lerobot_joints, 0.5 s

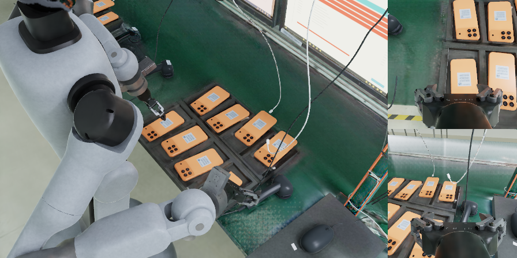R joints -120 72 71 136 20 -33 -37, 302 -337 177, 79 21 -58, 27 -96 1, 102. L joints 22 -39 60 -136 -116 -4 -87, 278 119 71, 35 1 -93, 7 -100 2, 93. Camera -135 -705 1063, 37 53 -77, 82 -57 0
{"right_j1.pos": -120.4, "right_j2.pos": 72.5, "right_j3.pos": 70.9, "right_j4.pos": 136.0, "right_j5.pos": 20.0, "right_j6.pos": -33.0, "right_j7.pos": -36.8, "right_grip.pos": 100, "left_j1.pos": 22.3, "left_j2.pos": -39.0, "left_j3.pos": 59.6, "left_j4.pos": -135.9, "left_j5.pos": -116.2, "left_j6.pos": -4.4, "left_j7.pos": -87.3, "left_grip.pos": 92}

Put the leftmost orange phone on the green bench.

{"right_j1.pos": -120.4, "right_j2.pos": 72.5, "right_j3.pos": 70.9, "right_j4.pos": 136.0, "right_j5.pos": 20.0, "right_j6.pos": -33.0, "right_j7.pos": -36.8, "right_grip.pos": 100, "left_j1.pos": 16.0, "left_j2.pos": -43.9, "left_j3.pos": 68.0, "left_j4.pos": -133.8, "left_j5.pos": -117.4, "left_j6.pos": -11.2, "left_j7.pos": -87.5, "left_grip.pos": 91}
